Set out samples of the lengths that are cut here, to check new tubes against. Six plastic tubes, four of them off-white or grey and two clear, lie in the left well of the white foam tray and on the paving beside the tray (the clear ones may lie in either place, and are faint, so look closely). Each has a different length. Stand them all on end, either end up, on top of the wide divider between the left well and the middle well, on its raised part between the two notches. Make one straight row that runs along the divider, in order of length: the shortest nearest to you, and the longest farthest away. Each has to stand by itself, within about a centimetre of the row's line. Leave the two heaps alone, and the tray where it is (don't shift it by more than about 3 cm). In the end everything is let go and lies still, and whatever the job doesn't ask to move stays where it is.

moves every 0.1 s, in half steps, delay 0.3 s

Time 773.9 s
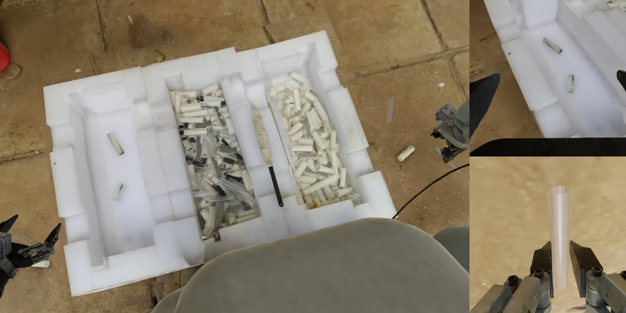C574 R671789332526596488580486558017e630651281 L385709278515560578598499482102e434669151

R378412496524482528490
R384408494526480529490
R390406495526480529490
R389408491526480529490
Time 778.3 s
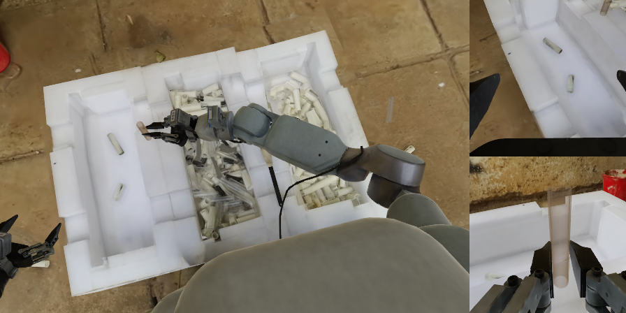C574 R432735338403526503503501600017e579686291 L385709278515560578598499482102e434669151

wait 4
R499504504
R498506508
R498506510
R498506510
R498508510
R500508510
R501508506
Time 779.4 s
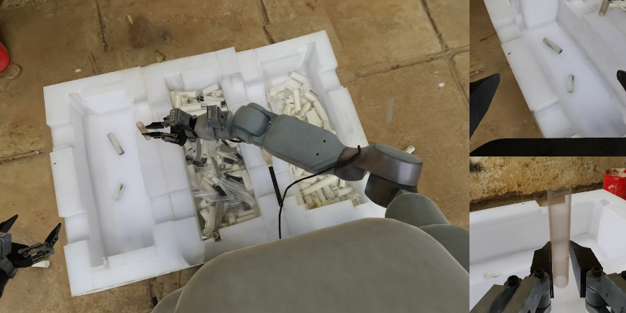C574 R432736339403526502502501600017e577686292 L385709278515560578598499482102e434669151

R501508504
R500508502
R500508502
R500506502
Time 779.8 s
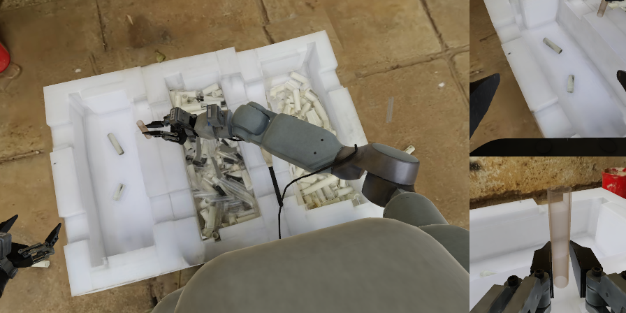C574 R432737340403526502502501600017e576686292 L385709278515560578598499482102e434669151

R500506500
R500500500
hold
hold
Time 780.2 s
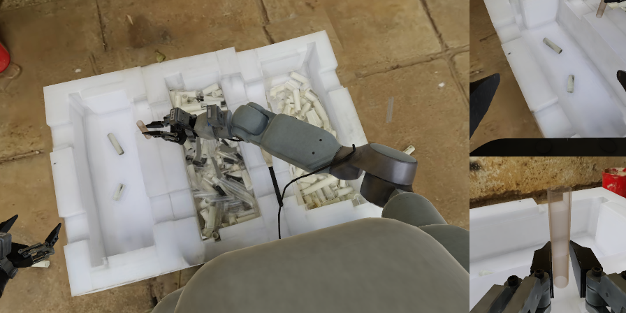C574 R431738340403525502502500600017e575686292 L385709278515560578598499482102e434669151

hold
hold
R501502502500500500514
R501502502500500500509
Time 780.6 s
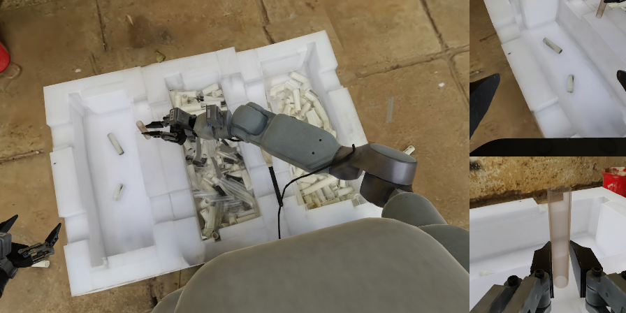C574 R431738340403526502502501600017e575686292 L385709278515560578598499482102e434669151

R500500500500500500506
hold
hold
hold
hold
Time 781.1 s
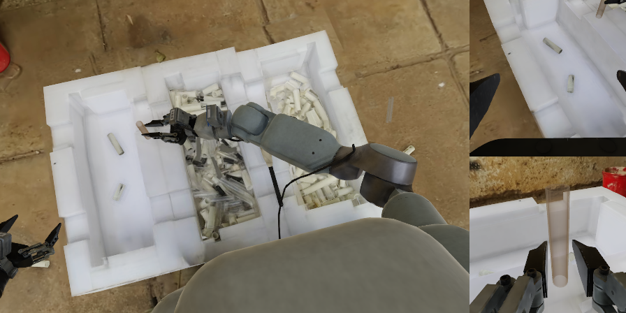C574 R431738340403526502502501600025e575686292 L385709278515560578598499482102e434669151

hold
R506498501
R512496501
R527490498
R538484495
R568478497499496494500
R592472501499492485500
R618476515502486476500
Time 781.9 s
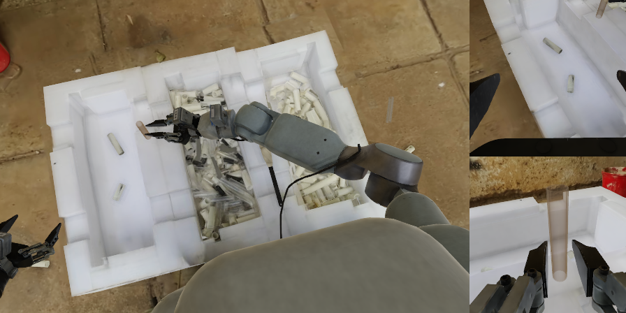C574 R435737340403526502502500600025e579685292 L385709278515560578598499482102e434669151

R626480521502482472500
R631488527506482466500e566444517
R632496525506480464500e554448515
R625490527506478464500
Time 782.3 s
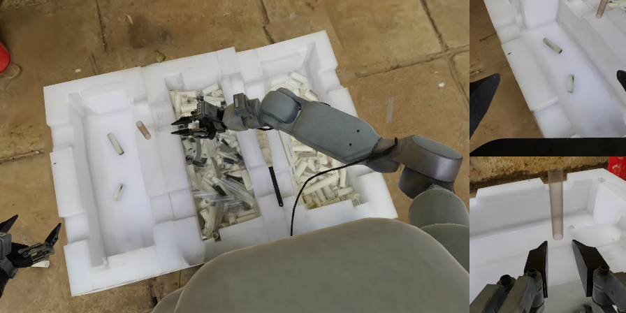C574 R455735341408539495495501600025e594677294 L385709278515560578598499482102e434669151

R628492534509478461500
R627496530511476460500
R626498525511474460500
R625498527513474460500e517454516
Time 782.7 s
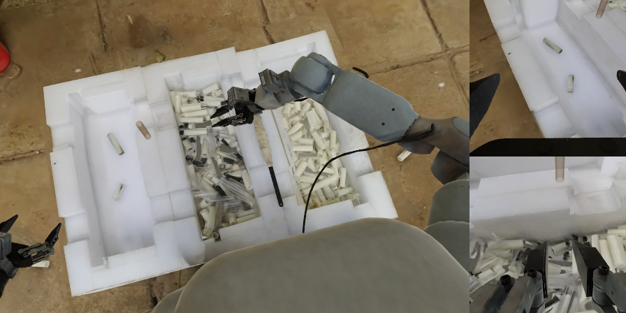C574 R483735345423562484480501598025e605665298 L385709278515560578598499482102e434669151

R627498530515474460500e516458512
R623496527517474463500
R625496529521474464500
R624498523520472466500
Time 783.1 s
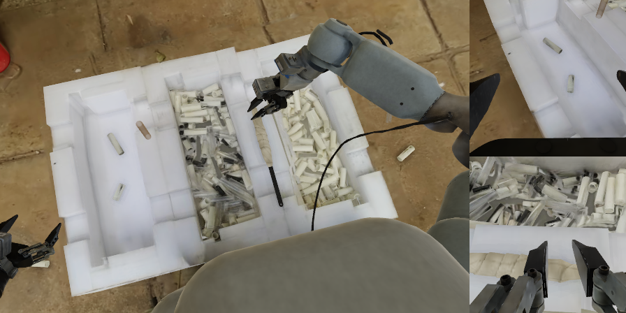C574 R509735350449583478462501592025e610653303 L385709278515560578598499482102e434669151

R625498521520470468500
R626498523521470470500
R626498523523470471500
R628500522523470472500
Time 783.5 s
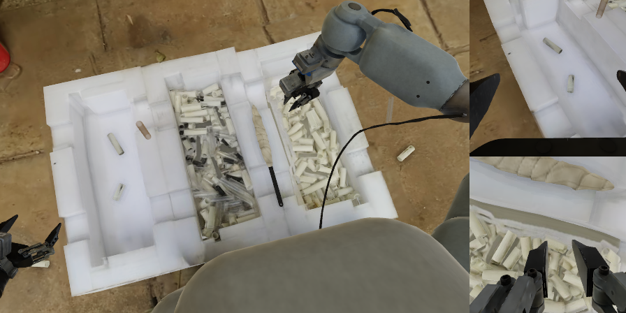C574 R535735356476596484445500583025e615645304 L385709278515560578598499482102e434669151

R627500519524468477500
R630502522523470481500
R631504520521470482500
R629522520520472484500
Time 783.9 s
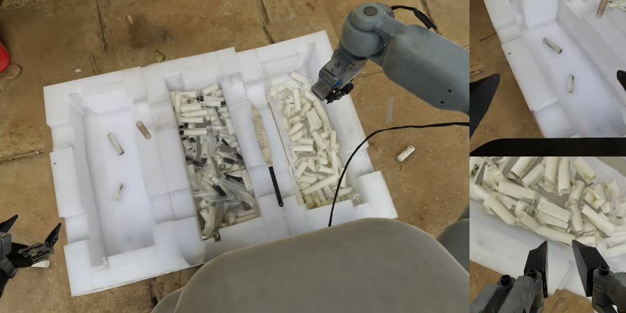C574 R562735362499600498428500569025e623638299 L385709278515560578598499482102e434669151

R630538516518472486500
R620566512515474489500
R612584512514476493500
R605604508510478494500
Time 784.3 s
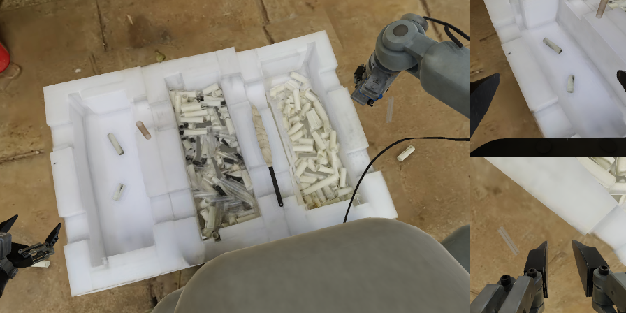C574 R589737368510598516415500552025e633632289 L385709278515560578598499482102e434669151

R605610508508480494500
R599612509505482495500
R595612506503484497500e483552504
R585594505501490496500e480554508
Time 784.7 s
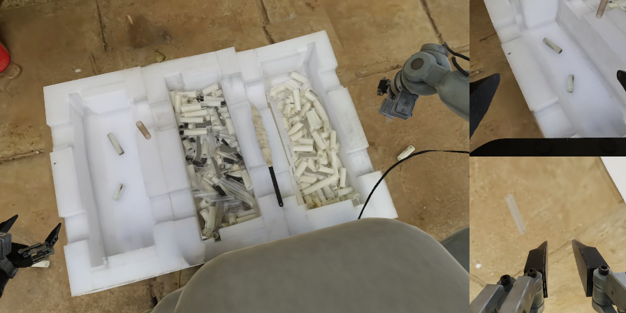C574 R610754372510595529407499535025e636633283 L385709278515560578598499482102e434669151

R573578505500494498500
R547548509
R536532502
R516514502
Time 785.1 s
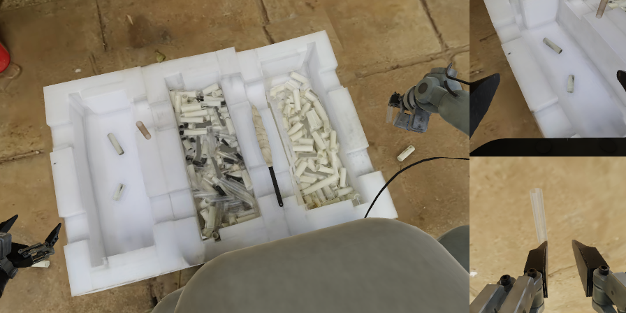C574 R626774374508594533403500524025e633641284 L385709278515560578598499482102e434669151

R504506499
hold
hold
hold
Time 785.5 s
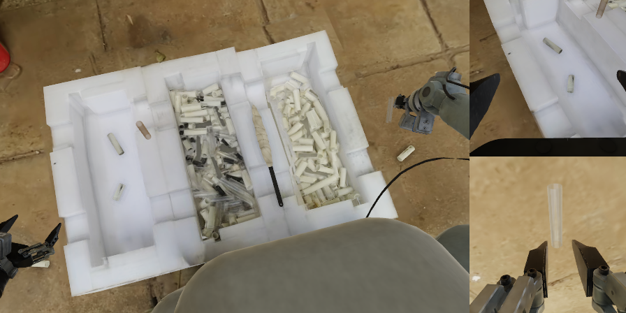C574 R631779375508594533403500524025e631645286 L385709278515560578598499482102e434669151

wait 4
R501516502500498500519
R503530507500500500519
R506548510500502498514
R511558515
R513554513
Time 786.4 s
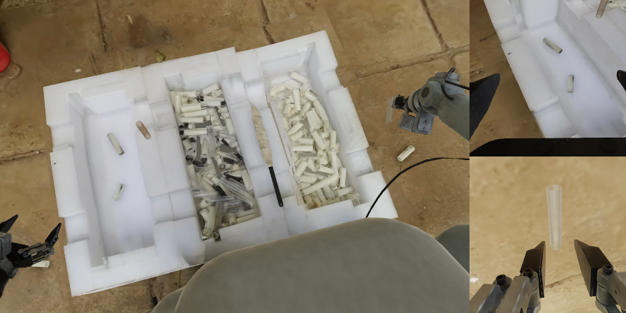C574 R631781376508594533403500523034e629647287 L385709278515560578598499482102e434669151

R518544512
R518530512
R513524507
R509514504
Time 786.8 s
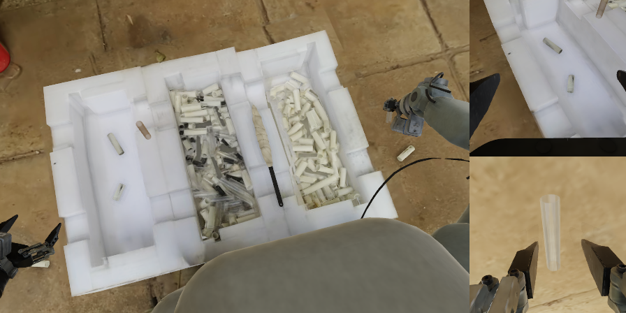C574 R631792378508594533403500523043e622655291 L385709278515560578598499482102e434669151

R508508502
R506502501
hold
hold
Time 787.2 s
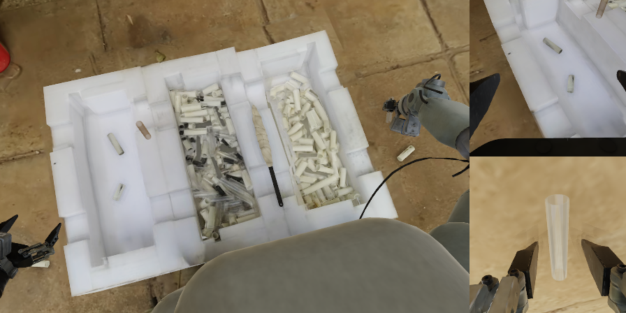C574 R632796380509594533403501524043e617659293 L385709278515560578598499482102e434669151

hold
hold
R500500500500500500460
R500500500500500500460
R500500500500500500467
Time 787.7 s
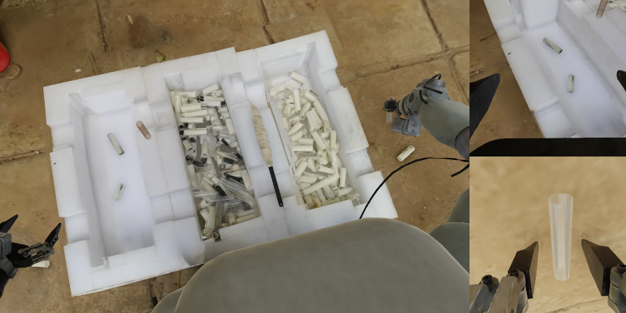C574 R633796380509594533403501524043e617659293 L385709278515560578598499482102e434669151

R500500500500500500484
R500500500500500500484
R500500500500500500484
hold
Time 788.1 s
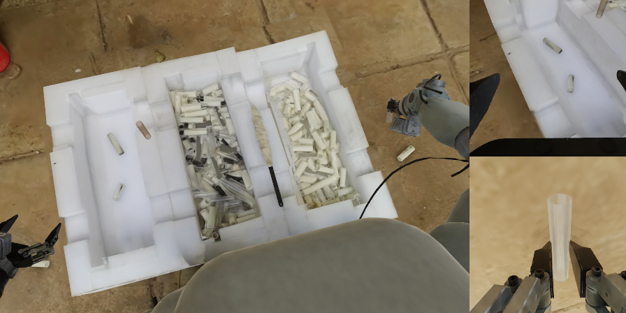C574 R633796380509594533403501524017e617659293 L385709278515560578598499482102e434669151

hold
R500494500
R499490498
R496468491
R493448486500502502490
R472410481495510505490
R446386475488516506490
R419372479488520509490
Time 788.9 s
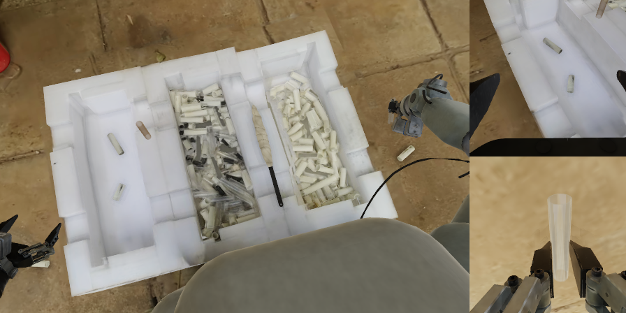C574 R633793378510594533403502524017e621655291 L385709278515560578598499482102e434669151

R408372479485524511490
R414372474485526511490
R422372472485526511490
R428374467483528512490
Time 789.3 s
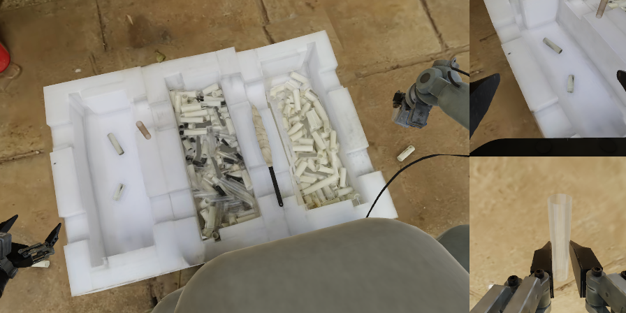C574 R626771371511597522408502539017e632642285 L385709278515560578598499482102e434669151

R430376467482530514490e514480483
R428378465484532517490e512484484
R427384462483534519490
R414404455483532519490
